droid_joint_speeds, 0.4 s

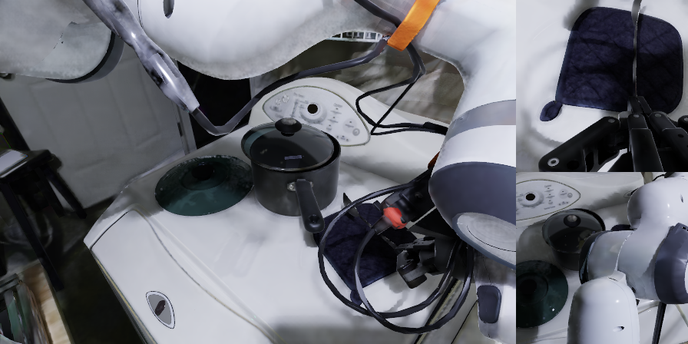R joints -16 46 -41 -83 62 90 27, 561 -354 63, 27 58 -77, 96 -19 19, 3. Camera 214 -461 439, 51 65 -56, 74 -66 -8

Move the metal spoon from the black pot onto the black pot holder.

[0.00, 0.01, 0.02, -0.04, 0.01, 0.04, -0.04, 1.00]
